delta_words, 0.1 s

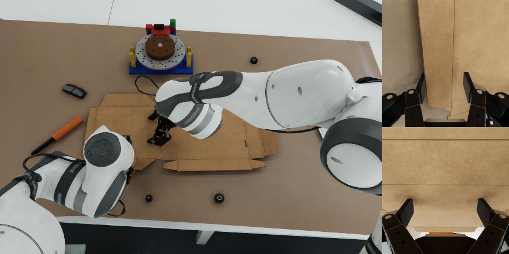R -111 830 445, -63 78 -2, 3 0 -100, 87. L -164 816 323, -3 95 30, -3 -30 95, 55. Camera 837, 3 87 49, 100 -4 0

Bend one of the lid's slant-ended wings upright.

R right 2 down 21 near 3 tipright 1 close 1 L right 3 up 8 away 9 tipaway 0 open 1
